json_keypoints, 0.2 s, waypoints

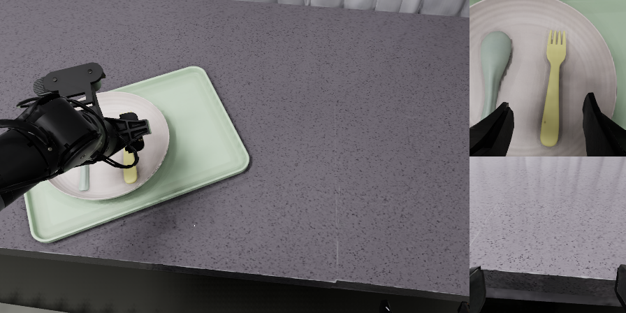R 176 -274 45, 94 11 -31, 11 -99 -2, 100. L 357 200 99, 52 13 -84, 36 -93 8, 59. Camera 14 -38 645, 53 7 -85, 13 -99 0
{"right": {"points": [63.0, -287.2, 82.2, 169.8, -214.8, 45.7, 182.6, -333.9, 43.5]}, "left": {"points": [293.7, 184.4, 199.7, 371.2, 163.4, 102.0, 342.3, 236.8, 95.5]}}

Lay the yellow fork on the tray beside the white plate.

{"right": {"points": [63.0, -287.2, 82.2, 169.8, -214.8, 45.7, 182.6, -333.9, 43.6]}, "left": {"points": [296.1, 178.2, 209.1, 373.5, 158.4, 111.2, 347.8, 233.8, 108.1]}}
